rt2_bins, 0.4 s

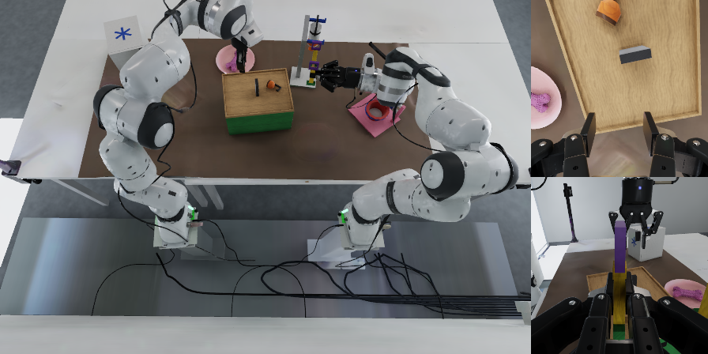R 420 -158 344, 16 99 -5, 99 -16 -2, 13. L 506 108 288, 0 2 -100, -100 8 0, 50. Camera -310 20 1193, 36 -1 -93, 1 -100 1

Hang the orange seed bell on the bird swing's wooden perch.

0 128 129 129 127 128 129 254 127 83 125 130 128 79 111
